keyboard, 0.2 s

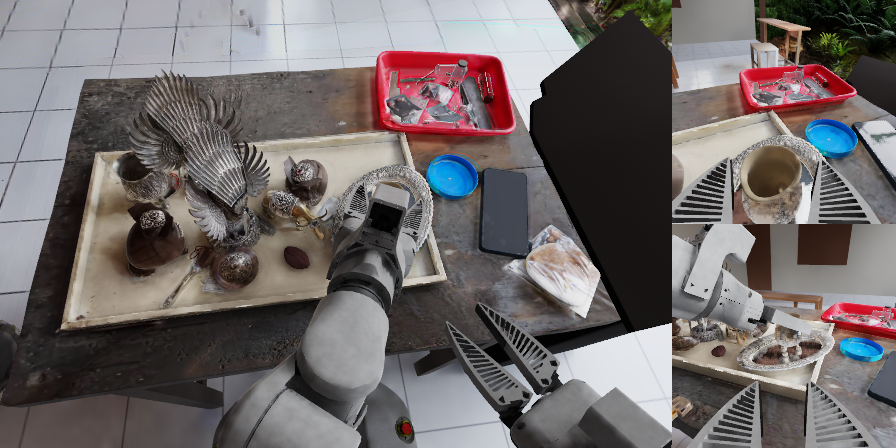R 202 478 118, -45 34 83, 88 -1 48, 44. L 110 484 315, 28 48 83, 95 0 -32, 82. Base. Camera 568, 5 87 48, 100 -5 0

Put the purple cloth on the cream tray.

R> z2 L> d1 r6 s3 z2
